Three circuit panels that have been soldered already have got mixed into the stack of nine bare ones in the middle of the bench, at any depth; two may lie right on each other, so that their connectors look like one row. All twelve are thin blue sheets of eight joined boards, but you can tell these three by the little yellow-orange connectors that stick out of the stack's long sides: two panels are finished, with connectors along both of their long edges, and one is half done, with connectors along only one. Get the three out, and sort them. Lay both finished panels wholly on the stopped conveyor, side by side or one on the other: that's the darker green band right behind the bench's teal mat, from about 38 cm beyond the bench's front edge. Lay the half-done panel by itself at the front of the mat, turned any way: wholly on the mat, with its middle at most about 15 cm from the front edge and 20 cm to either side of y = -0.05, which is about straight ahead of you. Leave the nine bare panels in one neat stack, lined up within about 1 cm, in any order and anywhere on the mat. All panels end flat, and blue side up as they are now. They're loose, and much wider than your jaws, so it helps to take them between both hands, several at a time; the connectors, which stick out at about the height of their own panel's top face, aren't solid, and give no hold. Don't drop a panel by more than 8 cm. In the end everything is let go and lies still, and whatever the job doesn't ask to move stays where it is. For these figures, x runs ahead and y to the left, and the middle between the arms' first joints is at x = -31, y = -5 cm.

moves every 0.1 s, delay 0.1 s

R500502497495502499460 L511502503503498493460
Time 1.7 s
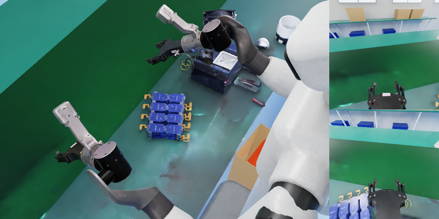C555 R488730472425559531539502592071e604719420 L429731380440560553567501575071e525719298

R500503493489505499460 L521505505505495486460
R499501492487506500460 L526504508507494483460
R499501492487506499461 L526503509507494482461
R499502493487505499473 L525505505504493483473
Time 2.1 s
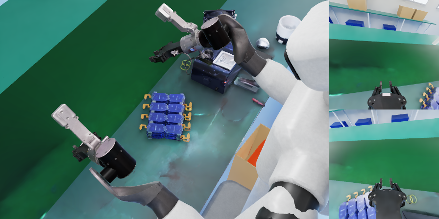C555 R488731468428565525547518587011e600719418 L438733383450567555559480578011e527720303

R501503496489505498490 L527505506504492482490
R502504496489506498500 L527505507504492482500e506502515
R500503494488505498500 L523503508504492484500e511503523
R500503494488505498500e493497505 L520503508503491485500
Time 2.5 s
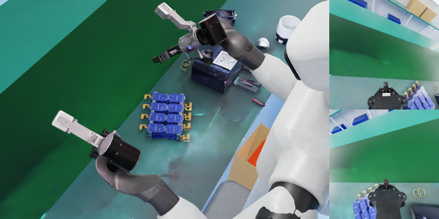C555 R489733466432570519553530579000e598718421 L448735385461575554544464582000e528720305

R500502495489505498500 L521502509503490484500
R501502495488506499500 L522502510504490484500e475494472
R499501493487506499500 L522503510504489484500e444484432
R499502493488505499500e490498498 L519511498498490485500e444477437
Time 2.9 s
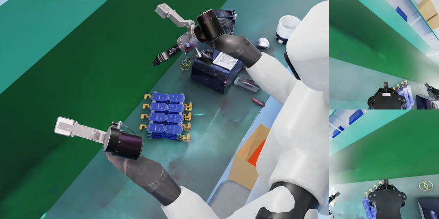C555 R489734463435575511560542568000e594717420 L457735391472579555520449583000e527719308

R499502493488505499500e494498502 L519509500498490487500
R501504494488506498500 L517506504499489487500
R500503494488506499500 L519504507501489486500e477484488
R499502492487506499500e501497509 L515504505501489488500
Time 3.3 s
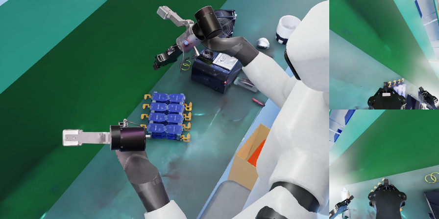C555 R490736460437578502566552555000e591717420 L466738393482584552494447584000e512712293

R499502493487506499500e508496519 L515504506501489488500
R502504496489505497500 L518504508501488486500e491493499
R502505494489505497500 L516504506501487487500e493495500
R502504495489505498500 L514504506501487488500
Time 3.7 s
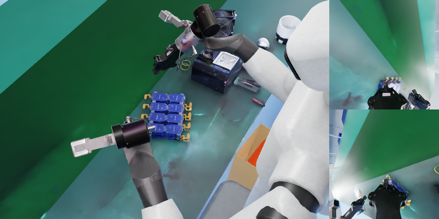C555 R489737455439578490571560535000e593715426 L474740396490586551465449579000e508710292

R502504495488505498500 L516503507502487488500
R501504495488505498500e509494517 L517503508502487488500
R501504495489505498500 L517504508502486487500
R501504495489505498500 L516503508502486488500
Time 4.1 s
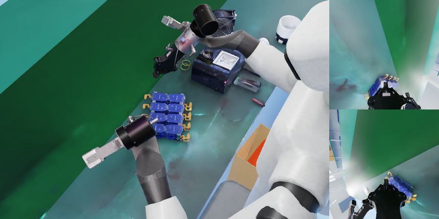C555 R490738452439577482575563520000e596713431 L479742398494585552444454569000e510711294

R501504493488506498500e506496510 L515503507503486488500
R501504494488506498500e508495511 L513502507503486489500
R501504494488505498500 L513503507503485489500e510506503
R501504494488505498500 L512502507504485489500e511507503
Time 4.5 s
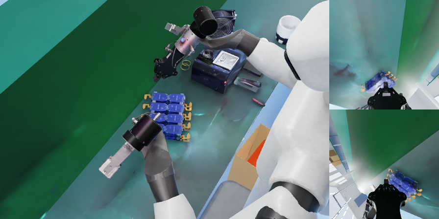C555 R490739449439575472577564502000e598712434 L484743401497584554423463552000e515714296

R501503494489505499500 L512502506503487490500
R500502496493503499500e505498506 L508501504502492494500
R501503496493503499500e506497507 L506500504502492495500
R501503497492503499500 L505501504502489494500
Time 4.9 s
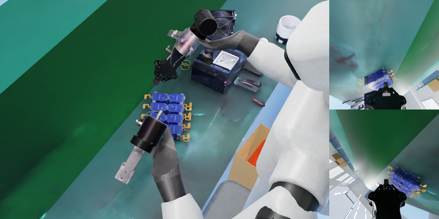C555 R490740446439571465578561487000e599712434 L488744403497582557411472535000e520717298

R501503496492504499500 L507501505503490493500
R501504495491504498500 L506501504504489493500
R501504493489504498500 L505501504504487492500
R500503495492504499500 L505501503502490494500
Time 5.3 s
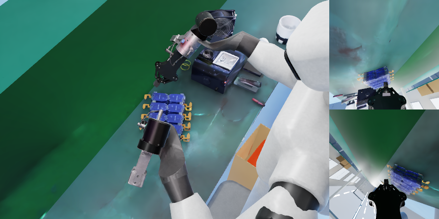C555 R490741445438568460578558477000e599712433 L490744405495580560404479520000e525719299

R500501497497502500500 L503500502501496497500
Le506502503
Le505502503
hold
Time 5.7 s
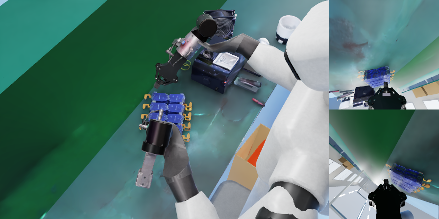C555 R490741444438566459578556472000e599713432 L491744406495579561403483514000e529721301

hold
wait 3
R501502507504500497500 L495502495496497506500
R502505513508500494500 L492503491491494511500
R502507515511500493500 L494504492490494513500
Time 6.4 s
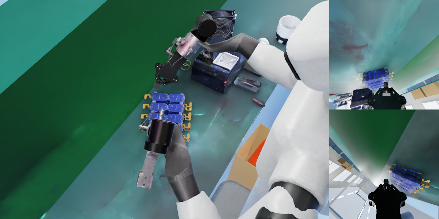C555 R490742445439569461579555474000e599713433 L489745404488582556403478511000e529720301

R503510514511500492500 L494505493490494513500
R502513509511500492500 L497510494489494513500
R502516508511500492500 L498513497489494513500
R501519504511500492500 L502517499489494513500
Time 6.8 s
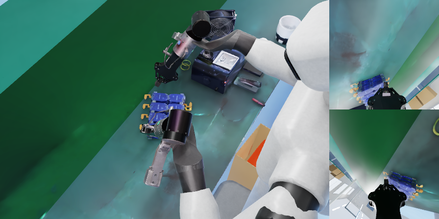C555 R491747450447581474585549481000e597710436 L485748400465585540409460506000e526719303

R500521502511500492500 L508520501489494511500
R499520498510500493500e497495506 L509520502490494510500e541507525
R499517499508500494500e498494508 L507518502492494508500e539504522
R502511503506499495500 L507514501494496504500
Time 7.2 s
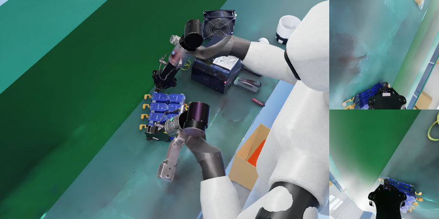C555 R491755450456589486590543487000e596709437 L485754400446581523417444504000e539722311

R501509502503500498500 L504511501
R501509502 L502510501e521501504
R501510500e503496506 L501509500e527501504
R501509500e503495508 L504510499
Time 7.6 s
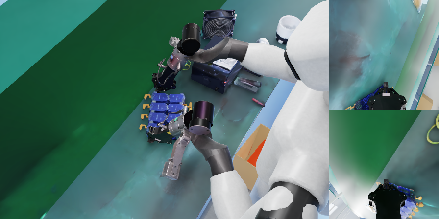C555 R491760450458590489590541489000e596708438 L486759400443580519419442505000e547723315

R503508503 L502509499
R503507502 L502508499
R503508501500500499500 L502507498500500499500
R503506501 L501505498
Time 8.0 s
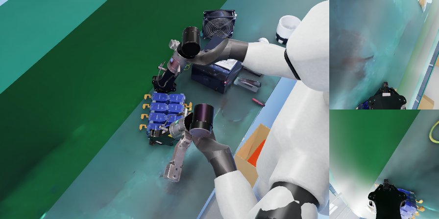C555 R491762451458590490591541489000e597708440 L487761400444580519419442504000e550723315

R502503501 L501504498
R502502501 L501504498
R502502501 L501504498
R502502501 L501504498
R502502501 L501504498
R502502501 L501504498
R501502501 L501504498
R500501498 L501502502498500493500
R499500495 L501500505498500487500
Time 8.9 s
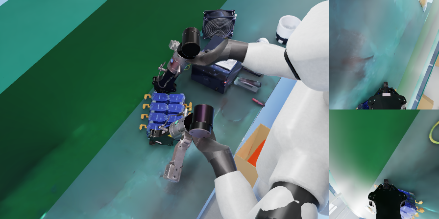C555 R492762451458590490591541489000e597708439 L487761400447583518417445505000e550722317

R500501492 L501501508499500491500
R500502489 L500501508e506497512
R499502487499499500500 L503500508500501500500e508498508
R499501486498498500500 L506499508501501499500
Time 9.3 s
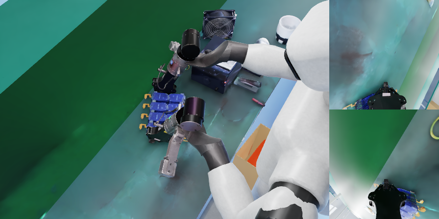C555 R491762449458590491591541489000e597708439 L486762402453586517413451505000e548721321

R498501484497497500500e500498502 L507498508
R498502481497497500500e499498502 L507498510502503499500
R497501480497497500500 L506498507502503499500
R496501477497497500500 L506498504501503498500
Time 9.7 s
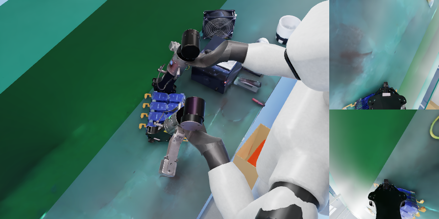C555 R491762449458591492591541489000e597707440 L486762403452586517413451505000e548721321

R494501473496497500500 L504498500501503498500
R493501471496497501500 L501498498
R493501471496497501500 L500498498e506501497
R495501473497497500500 L502498501e506500500
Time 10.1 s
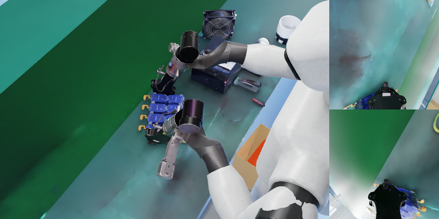C555 R490762447458591492591540488000e596708439 L485762401453586518413451506000e548722319

R495501473497497500500 L503498501
R495501472496497501500 L502498500
R495501471496497501500 L501498498501502499500
R496501472496497500500 L501498500501503499500
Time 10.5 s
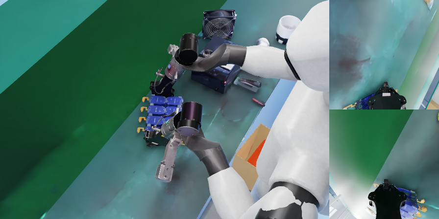C555 R489762445458591493591541488000e595708439 L484762398453587518413452506000e549722318

R496501475496497500500e498500499 L503498503
R497501477496496500500e499499500 L504498504
R498501478496496501500 L504498505
R498501478496496501500 L505498506
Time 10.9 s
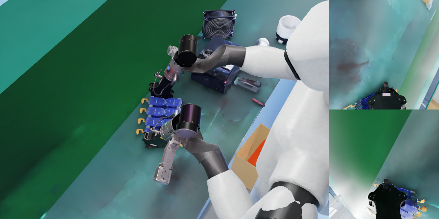C555 R489762444458591493591541487000e595708439 L484762397453587519413452507000e548722316

R498501478496497500500 L505498506
R498501478496497500500 L505498506
R498501478496496500500 L505498506
R498501478496496500500 L505498506
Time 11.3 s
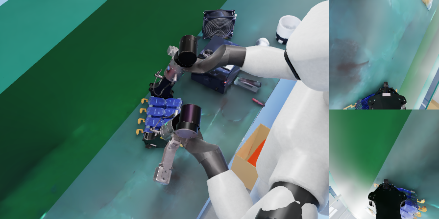C555 R489762444458591493590541487000e595708439 L484762397453587518413452507000e548722316

R497501474496497500500 L503498501
R497501469496498500500 L501499497502503499500
R497501462496499500500 L498499490502505499500
R497501457496501500500 L496499485501506499500
R500500500500500500500 L500500500500500500500
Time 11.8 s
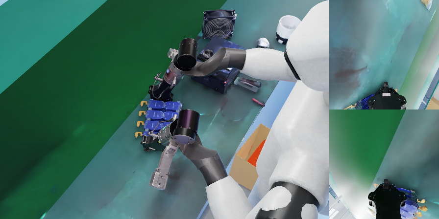C555 R489762441458591495590541484000e595709438 L483761394455587522413452511000e548723312

R500500500500500500500 L500500500500500500500
R501499502 L506499504501504498500
R500499496 L503499499
R500499497
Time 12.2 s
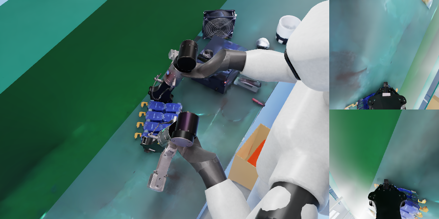C555 R489762440458591496590540483000e595709437 L483761393456587523413453512000e547723311

R500499497
R500499497
R501500497498498500500 L499501500499498501500
R503501498496495500500 L498502499499495502500
R502500494497496500500 L502501504
